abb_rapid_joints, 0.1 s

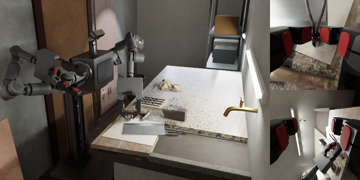R joints 147 23 151 115 137 -117 -37, 182 -498 340, 93 2 -36, -36 2 -93, 106. L joints 155 -116 -135 -55 21 -33 -157, 377 -234 26, 18 -53 -83, -96 -28 -3, 3. Camera 936 -1679 798, -32 88 -34, 94 34 0
T_ROB_R: MoveAbsJ [147.5,23.2,151.4,114.9,137.4,-116.8,-36.7], vmax, fine, tool0;
T_ROB_R: g_MoveTo 106.0;
T_ROB_L: MoveAbsJ [154.8,-115.6,-135.0,-55.4,20.8,-32.8,-157.4], vmax, fine, tool0;
T_ROB_L: g_MoveTo 2.8;

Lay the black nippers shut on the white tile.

T_ROB_L: MoveAbsJ [156.3,-115.6,-136.4,-54.6,24.4,-33.3,-159.4], vmax, fine, tool0;
T_ROB_L: g_MoveTo 0.0;
